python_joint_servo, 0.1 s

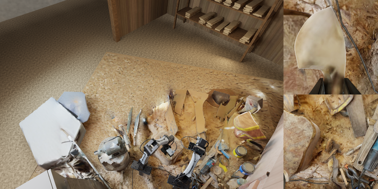R joints -13 77 97 -83 -5 -10, 275 -240 329, 47 -1 -88, -1 -100 0, 98. L joints -31 105 67 -59 20 87, 218 -2 62, -28 -23 -93, -87 47 14, 21. Camera -429 22 1846, 57 23 -79, 37 -93 0
right.servo_j([-0.219, 1.337, 1.697, -1.451, -0.092, -0.182])
right.gripper.move(0.098)
left.servo_j([-0.540, 1.834, 1.162, -1.026, 0.346, 1.527])
left.gripper.move(0.021)

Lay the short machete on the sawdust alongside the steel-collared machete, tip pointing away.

left.servo_j([-0.502, 1.901, 1.281, -1.175, 0.391, 1.705])
left.gripper.move(0.000)
